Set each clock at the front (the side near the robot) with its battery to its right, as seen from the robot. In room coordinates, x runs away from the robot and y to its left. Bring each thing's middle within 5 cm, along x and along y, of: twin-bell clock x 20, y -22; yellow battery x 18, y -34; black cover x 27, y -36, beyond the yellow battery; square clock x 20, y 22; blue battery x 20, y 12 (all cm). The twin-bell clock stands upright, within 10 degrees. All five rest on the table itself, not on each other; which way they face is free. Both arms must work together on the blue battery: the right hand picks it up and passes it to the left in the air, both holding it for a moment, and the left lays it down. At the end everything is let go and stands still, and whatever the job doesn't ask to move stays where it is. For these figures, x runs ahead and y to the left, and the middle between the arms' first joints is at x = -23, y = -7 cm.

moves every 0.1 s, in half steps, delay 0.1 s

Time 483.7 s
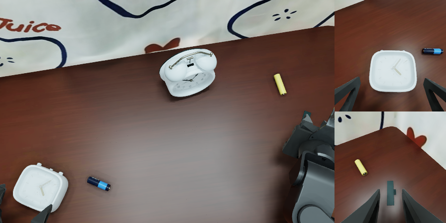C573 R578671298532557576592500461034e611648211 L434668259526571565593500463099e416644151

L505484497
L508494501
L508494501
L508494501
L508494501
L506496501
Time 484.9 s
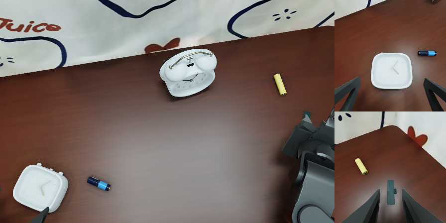C573 R577672298530558575593500463034e611648211 L434665258527569567593501462099e415643149

R495496536494490501500e493498509
R490498543490486503500e488500510
R488502545488482502500e484502510
R481502546487480504500e478504511
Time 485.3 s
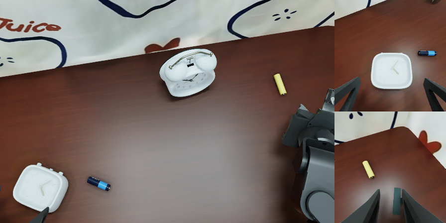C573 R575671305521562575597497475034e610647212 L434665258527569567593501462099e415643149

R484506544485480504500e478502513
R486506540483478504500e478502515
R485506536481478503500e476502515
R488508531481478503500e476502515
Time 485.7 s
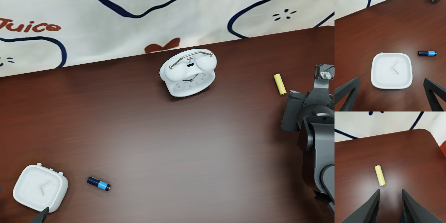C573 R572671313507570571600496494034e607647215 L434665258527569567593501462099e415643149

R486508526483478504500e476502515
R489510519483478506500e478502513
R488510512483480504500e478502511
R489508509487484504500e479502509
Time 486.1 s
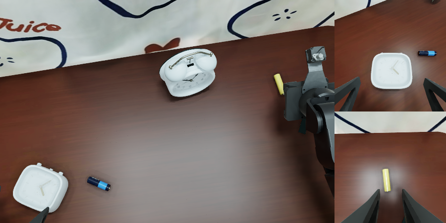C573 R569672317494578562599497513034e604647217 L434665258527569567593501462099e415643149

R487506506489484505500e481502507
R490508503491488505500e483502506
R494506503495496503500e487502504
R492504501e490502503
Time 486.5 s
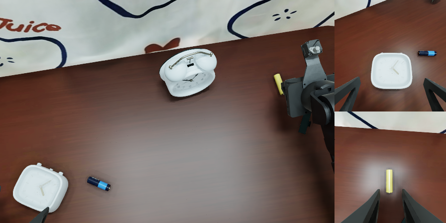C573 R568673319488581557597499523034e602647219 L434665258527569567593501462099e415643149

R490504499
R490502499
R492502499
R492502499
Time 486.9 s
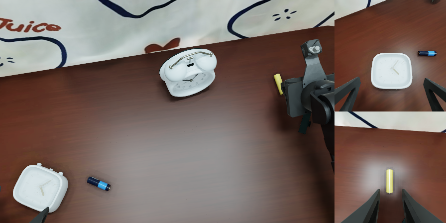C573 R568673318487582556597499524034e602647219 L434665258527569567593501462099e415643149

R496502499
hold
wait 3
R497516510
R493534519
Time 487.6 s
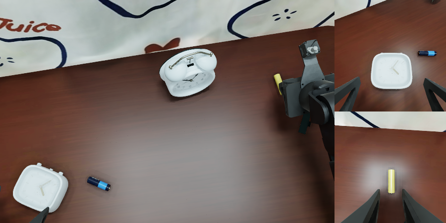C573 R567673319487582556597500524034e601647219 L434665258527569567593501462099e415643149

R493548521
R496552518
R497544510
R497534504
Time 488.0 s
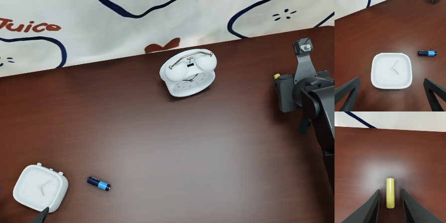C573 R567680323487581557597500523034e599646222 L434665258527569567593501462099e415643149

R496522501
R496514499
R494506499498500500489
R494502499498500500489
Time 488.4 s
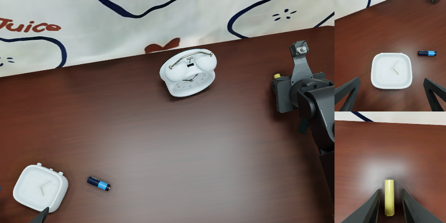C573 R567684324487582556597500523032e598646222 L434665258527569567593501462099e415643149

R494500499500498500494
R496502497
R498504498
R498504498
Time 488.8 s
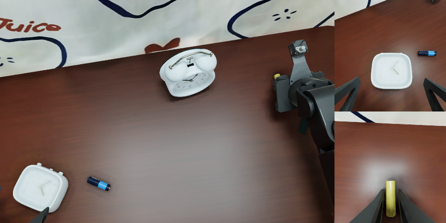C573 R566684324487582556597500523023e598646223 L434665258527569567593501462099e415643149

R500504498500500500477
R500504498500500500477
R500502498500500500487
R502502498500500500487
